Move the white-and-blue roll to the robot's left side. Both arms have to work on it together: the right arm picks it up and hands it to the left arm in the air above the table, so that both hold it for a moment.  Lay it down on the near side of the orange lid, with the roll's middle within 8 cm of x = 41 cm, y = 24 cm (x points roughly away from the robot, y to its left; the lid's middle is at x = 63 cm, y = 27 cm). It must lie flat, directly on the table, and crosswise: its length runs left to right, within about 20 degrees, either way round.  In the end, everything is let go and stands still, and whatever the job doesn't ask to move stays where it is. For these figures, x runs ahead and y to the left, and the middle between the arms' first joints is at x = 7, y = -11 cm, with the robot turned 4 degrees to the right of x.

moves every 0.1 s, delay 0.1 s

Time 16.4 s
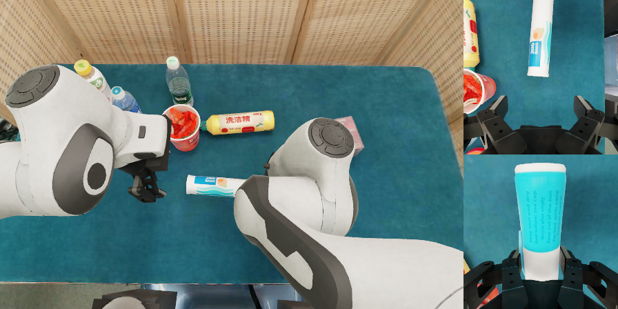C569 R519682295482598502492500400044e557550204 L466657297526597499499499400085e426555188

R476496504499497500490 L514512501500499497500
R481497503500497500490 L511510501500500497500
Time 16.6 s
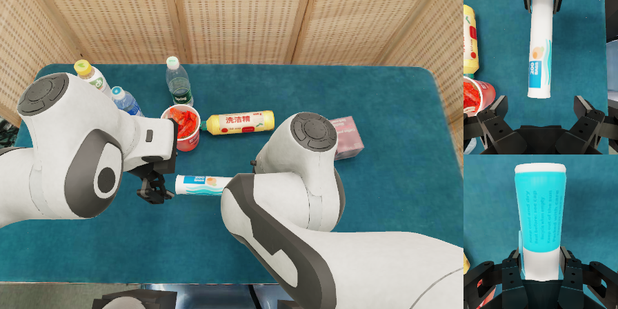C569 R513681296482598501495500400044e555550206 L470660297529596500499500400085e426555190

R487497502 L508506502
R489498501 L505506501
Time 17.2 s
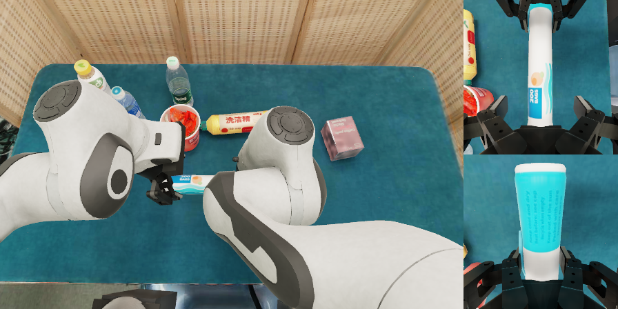C569 R506680298482598500498500400044e554550209 L473663298530595500499500400085e426554193

R493498501 L503504500
R492498501500499500490 L503505501
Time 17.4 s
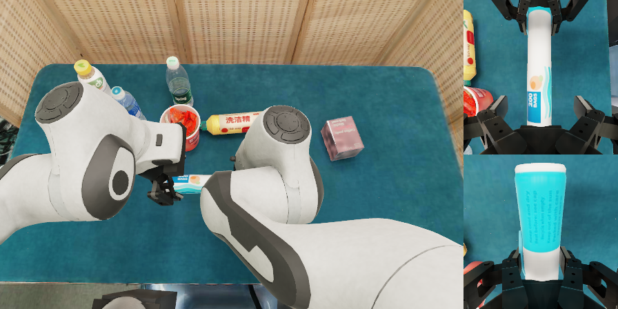C569 R505680298482598500498500400044e553550210 L473664298531595500499500400085e426553194

R495499501 L502504501
R498499500 L502502501
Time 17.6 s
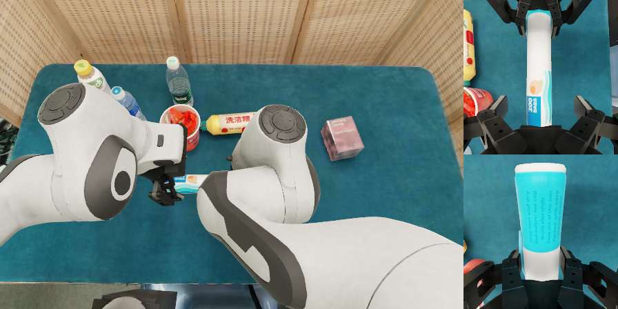C569 R503680298482598500499500400044e553550210 L473664298530595500499500400085e426553194

hold
hold
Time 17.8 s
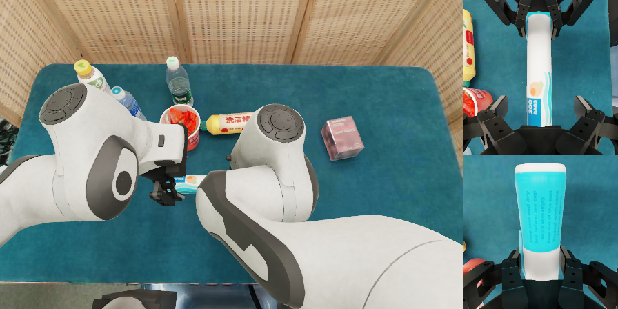C569 R503680298482598500499500400044e553550211 L474665298531595500499500400085e426553195

hold
hold
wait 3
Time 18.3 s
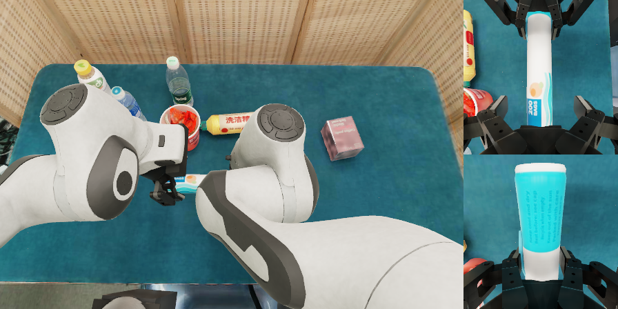C569 R503680298482598500499500400044e553550211 L474665298531595500499500400085e427553195

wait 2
L502509500
L505519501500499500500
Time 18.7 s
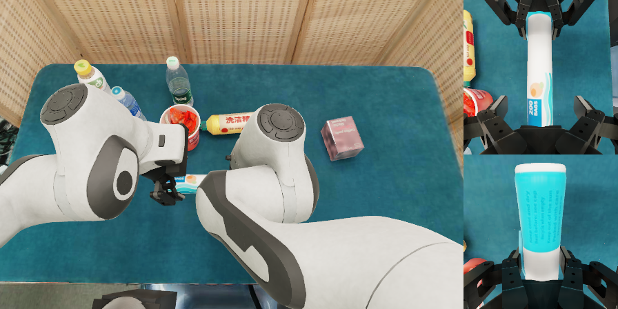C569 R503680298482598500499500400044e553550210 L474665298531595500499500400085e427553196

L507525501
L506521501
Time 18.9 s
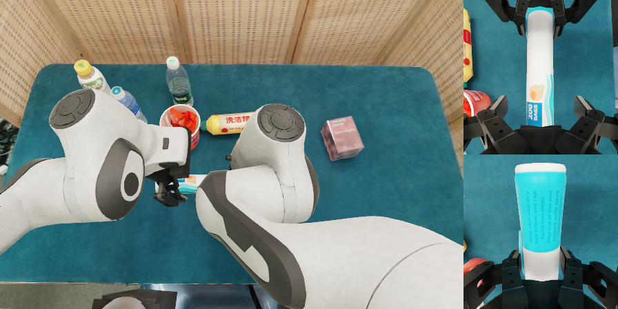C569 R503680298482598500499500400044e553550210 L475670298530595499499500400085e428552199

L505515501
L503512500
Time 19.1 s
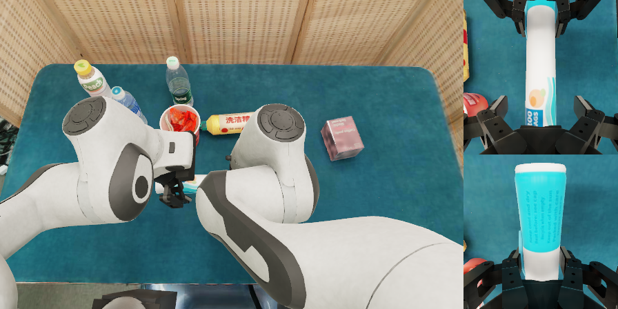C569 R503680298482598500499500400044e553550210 L476674298530595500500500400085e429551203

L502510500
L502507500
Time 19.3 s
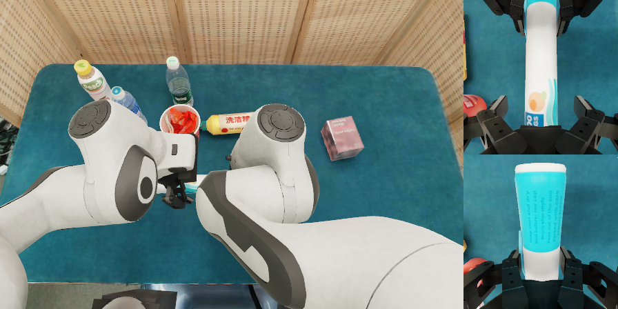C569 R503680298482598500499500400044e553550210 L477676298530595500500500400085e429551206

L502506500
L503507499
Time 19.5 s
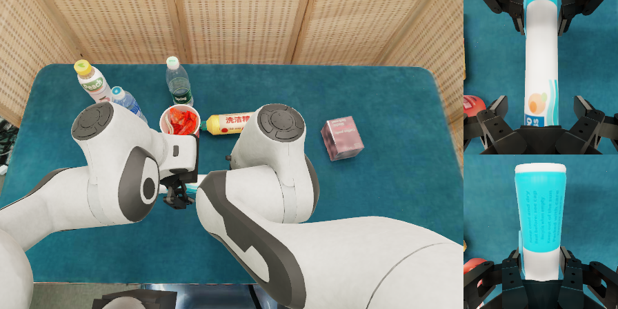C569 R503680298482598500499500400044e553550210 L478677298531595500500500400085e430551207

L502508500
L502507500
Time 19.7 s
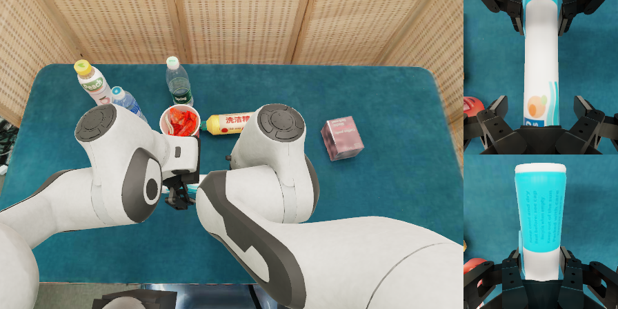C569 R503680298482598500499500400044e553550210 L478679298531595500500500400085e430550209

L501505500
L501502500500499499460
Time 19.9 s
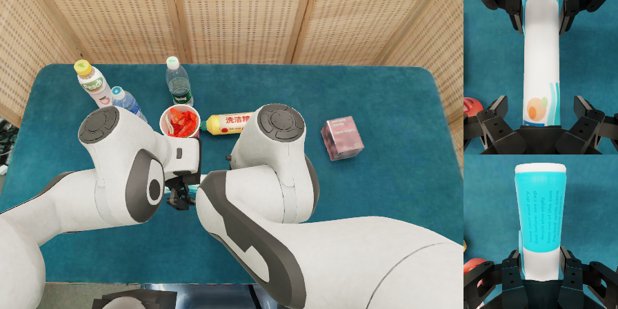C569 R503680298482598500499500400044e553550210 L478680298530595500500500400085e431550210

L500500500500499499460
L499500499501500500460
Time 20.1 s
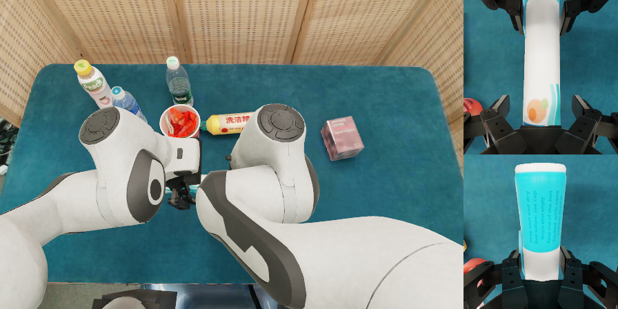C569 R503680298482598500499500400044e553550210 L479681299531595500500500400076e431550210

L499500499500500500460
L499500499500500500460
